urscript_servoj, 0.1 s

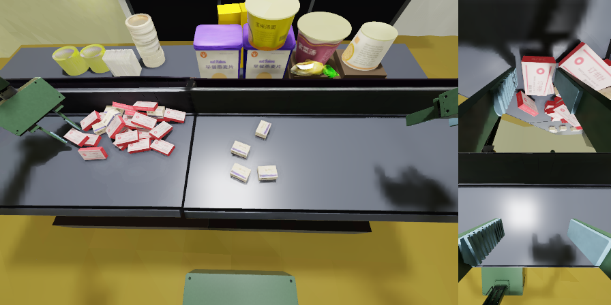R joints 165 -59 -110 -91 49 132 25, 624 -408 191, 37 0 -93, -1 -100 0, 86. L joints -153 -61 118 -44 -56 110 -66, 683 566 41, -15 -30 -94, 91 -42 -1, 50. Torso joints 572. Base. Head 14 41. Camera 365 32 520, 46 3 -89, 2 -100 -2
servoj([2.8845, -1.0233, -1.9187, -1.5962, 0.8606, 2.2980, 0.4287]) # right
rq_move(0) # right
servoj([-2.6736, -1.0629, 2.0615, -0.7667, -0.9854, 1.9203, -1.1515]) # left
rq_move(105) # left
set_torso([0.572])
set_base([0.000, 0.000, 0.0000])
set_head([0.2453, 0.7132])

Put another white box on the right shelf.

servoj([-2.7377, -1.0644, 2.0660, -0.7311, -0.9824, 1.9532, -1.1397]) # left
rq_move(109) # left
set_base([0.000, 0.000, 0.0005])
set_head([0.2429, 0.7115])
